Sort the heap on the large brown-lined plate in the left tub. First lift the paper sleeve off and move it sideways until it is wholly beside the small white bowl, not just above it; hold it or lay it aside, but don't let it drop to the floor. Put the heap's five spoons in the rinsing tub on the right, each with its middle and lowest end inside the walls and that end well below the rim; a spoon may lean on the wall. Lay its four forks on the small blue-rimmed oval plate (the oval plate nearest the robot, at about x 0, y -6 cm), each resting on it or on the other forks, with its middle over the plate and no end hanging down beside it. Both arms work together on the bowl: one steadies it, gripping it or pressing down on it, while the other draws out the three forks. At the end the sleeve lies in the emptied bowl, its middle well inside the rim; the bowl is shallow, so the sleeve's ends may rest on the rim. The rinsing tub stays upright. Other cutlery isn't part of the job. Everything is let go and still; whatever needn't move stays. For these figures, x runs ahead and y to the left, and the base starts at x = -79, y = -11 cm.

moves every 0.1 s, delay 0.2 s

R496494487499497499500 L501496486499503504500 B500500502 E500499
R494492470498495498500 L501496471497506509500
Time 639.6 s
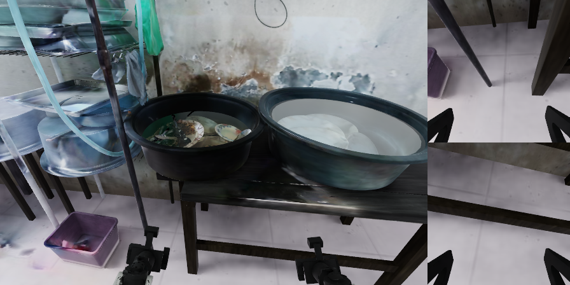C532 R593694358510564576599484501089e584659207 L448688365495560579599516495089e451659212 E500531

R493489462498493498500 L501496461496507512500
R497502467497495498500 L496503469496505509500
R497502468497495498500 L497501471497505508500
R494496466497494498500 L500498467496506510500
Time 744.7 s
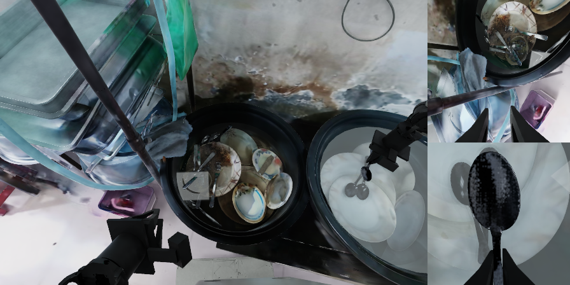C560 R636664320487598484421500562009e675565235 L475616270523571567513565426021e437620138 E497560

R502511499
R502509499
R501509499
R501508499
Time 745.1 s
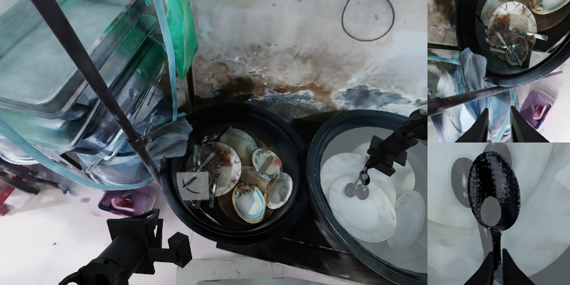C560 R638669320487598484421500562009e674566236 L475616270523571567513565426021e437620138 E497560

R501509499
R501508499
R500505499500500501522
R499503499500500501522
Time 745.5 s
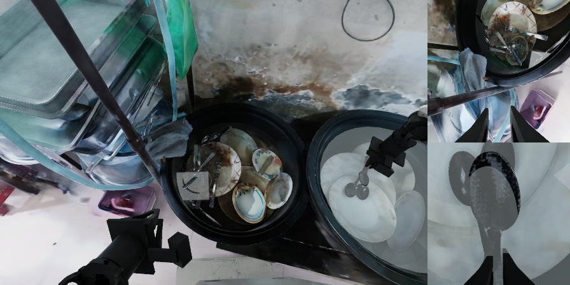C560 R639671320487598484421500562009e674567236 L475616270523571567513565426021e437620138 E497560

R499502499500500500516
R500501499
hold
hold
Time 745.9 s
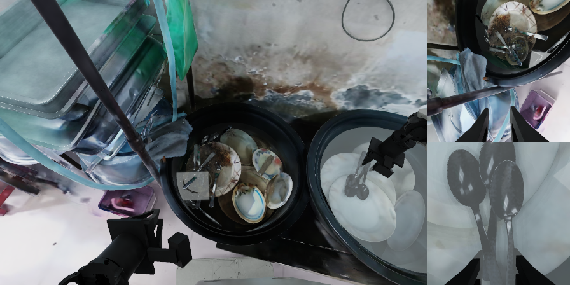C560 R639672320486598485421499562029e674568236 L475616270523571567513565426021e437620138 E497560

hold
hold
hold
hold
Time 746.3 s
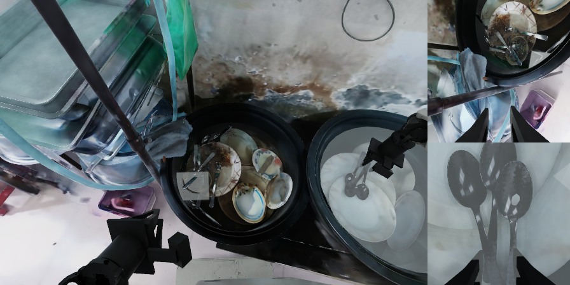C560 R639672320487598484421499562029e674567236 L475616270523571567513565426021e437620138 E497560

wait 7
R492477502
R484455504
R475443506
R477437513
R474454508502499500500
R470470504501497500500
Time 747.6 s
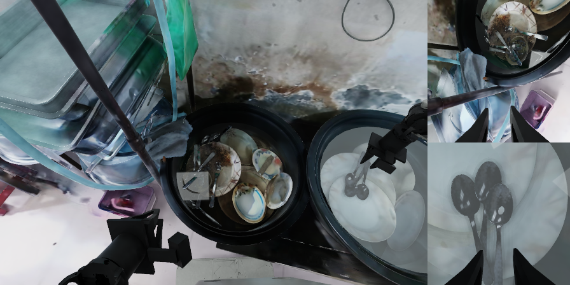C560 R632659319487598482421500561029e675565236 L475616270523571567513565426021e437620138 E497560

R467478503500496501500
R476487500499497501500
R474493501500497501500
R470496501501496500500
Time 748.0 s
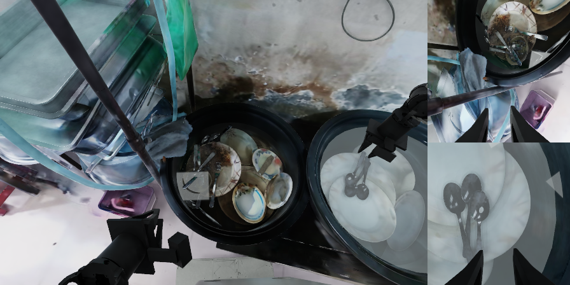C560 R622648321487598483419500558029e674563238 L475616270523571567513565426021e437620138 E497560

R462496502501495500500
R470496502500496501500
R471497501500496501500e492511512
R469498501500496500500e491513513
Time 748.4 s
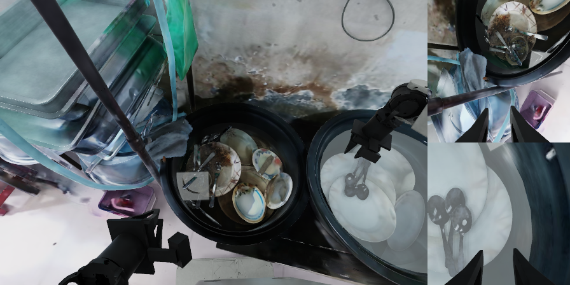C560 R612648321487598482417499555029e673565241 L475616270523571567513565426021e437620138 E497560

R463500500500495500500
R471505495499495501500
R471502497500496501500
R470501499500496500500
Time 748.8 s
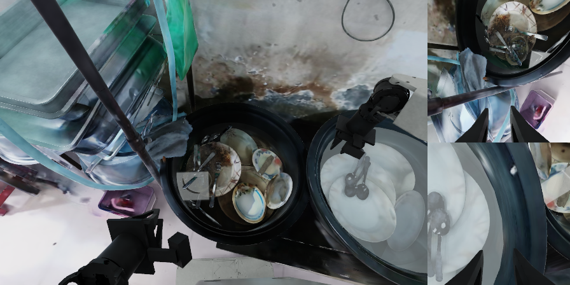C560 R601646324488598483414498551029e670569247 L475616270523571567513565426021e437620138 E497560

R463501500500495500500
R470500499500496501500
R471501498500496501494
R471503498500496500494
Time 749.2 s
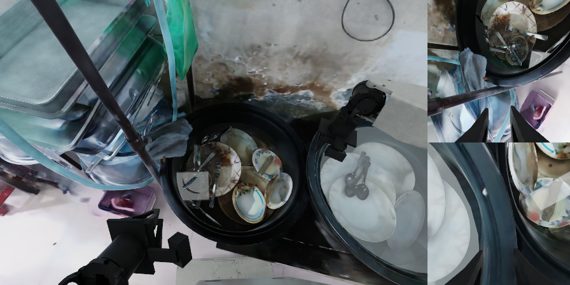C560 R589648323488598482411498546029e666573253 L475616270523571567513565426021e437620138 E497560

R465505499500495500489
R471502498500496501493
R472503498500497500500
R471505498500498499500
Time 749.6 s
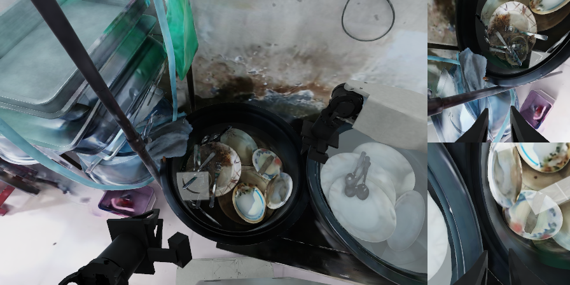C560 R578650323488598482409497541021e661578259 L475616270523571567513565426021e437620138 E497560

R465507497500497500500
R471503497500497501500
R473505496500497501500
R472508496500497500500
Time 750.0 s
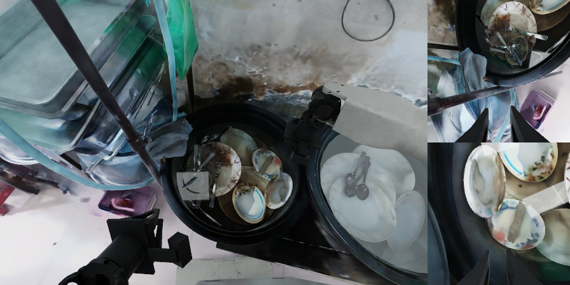C560 R566653323489598482408497538016e655582265 L475616270523571567513565426021e437620138 E497560

R466511495500496500500
R472506495500497501500
R473506495500497501500
R472508497500497500500
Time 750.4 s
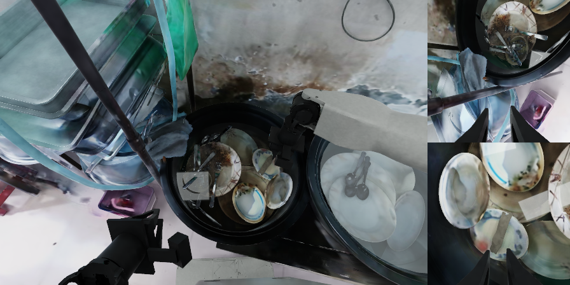C560 R554656321489598481406496533016e648587271 L475616270523571567513565426021e437620138 E497560

R466511496500497500500
R472507494
R473506494500497500500
R472508496500497500500e479505514
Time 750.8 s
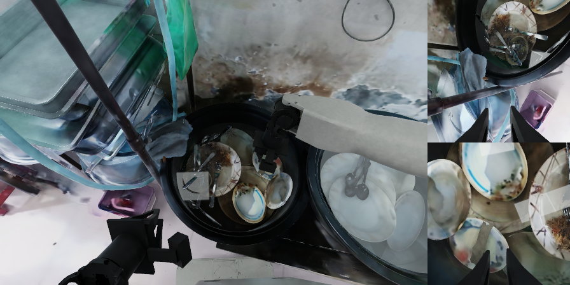C560 R545660321490598481405496531016e642591275 L475616270523571567513565426021e437620138 E497560

R466511496500497500500e474507516
R473505496
R472504497500497501500
R471507498501497500500
